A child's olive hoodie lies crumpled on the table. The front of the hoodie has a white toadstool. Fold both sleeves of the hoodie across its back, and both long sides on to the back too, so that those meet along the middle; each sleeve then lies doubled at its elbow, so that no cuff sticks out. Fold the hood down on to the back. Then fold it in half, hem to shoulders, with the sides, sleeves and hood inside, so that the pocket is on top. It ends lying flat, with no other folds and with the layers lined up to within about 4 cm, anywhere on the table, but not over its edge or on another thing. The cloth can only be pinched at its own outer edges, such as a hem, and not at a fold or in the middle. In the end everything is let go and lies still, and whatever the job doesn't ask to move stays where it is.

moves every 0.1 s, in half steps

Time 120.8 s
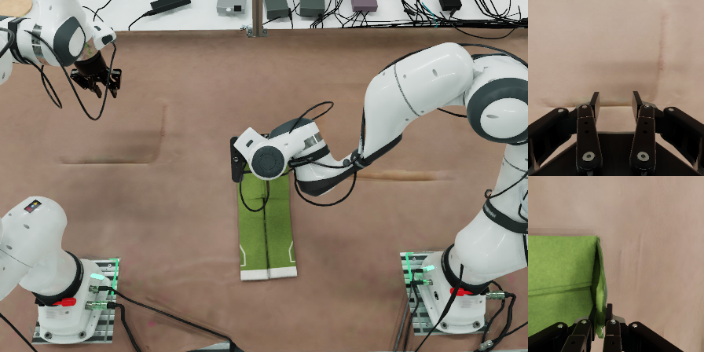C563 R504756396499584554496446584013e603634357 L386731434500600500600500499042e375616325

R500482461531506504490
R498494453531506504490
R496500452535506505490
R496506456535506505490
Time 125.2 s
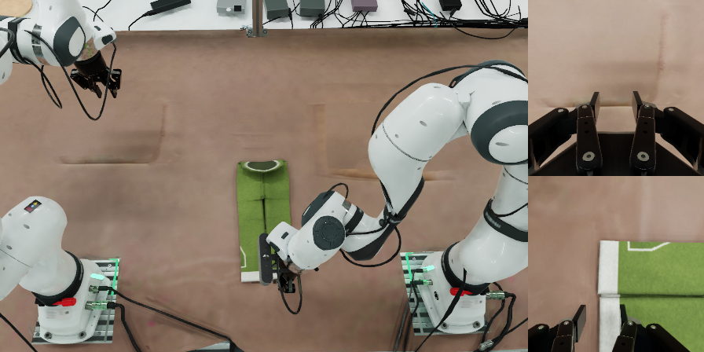C563 R510774311472596497493501600043e598630347 L386731434500600500600500499042e375616325

R458490498498506506500
R457488500498506506500
R458488501501506506500
R458488501501504506500
R460488502501504506500
R460488502501506506500
R459488504501506506500
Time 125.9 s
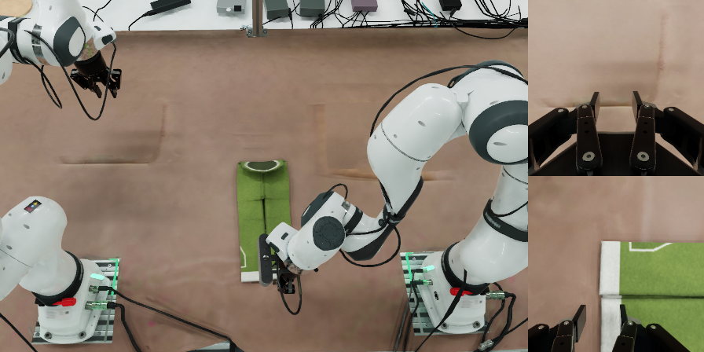C563 R510774311472596497494501600043e598630347 L386731434500600500600500499042e375616325

R459488504501506506500
R459488504501504506500
R459488504501504506500
R459488504501504506500
R459488504501504506500
R459488504501504506500
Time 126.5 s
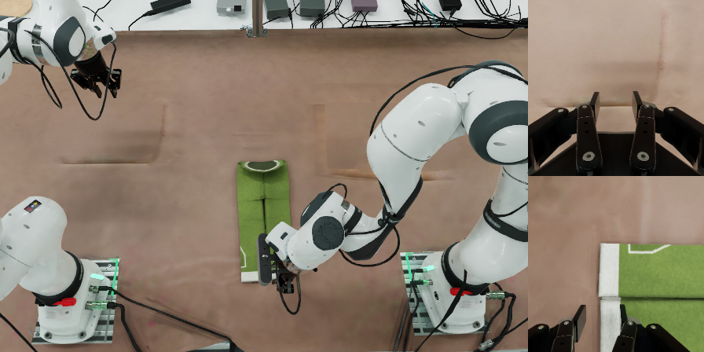C563 R508774311471596497494501600043e597630347 L386731434500600500600500499042e375616325

R466490501499504504500
R477496499
R490500501
R497504501
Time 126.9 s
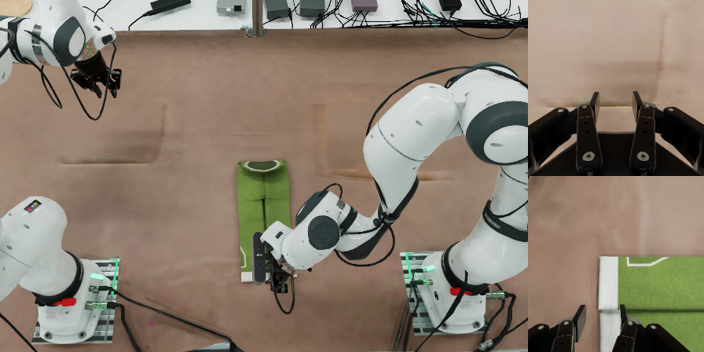C563 R505772311469595497495501600043e597631347 L386731434500600500600500499042e375616325

hold
hold
hold
hold
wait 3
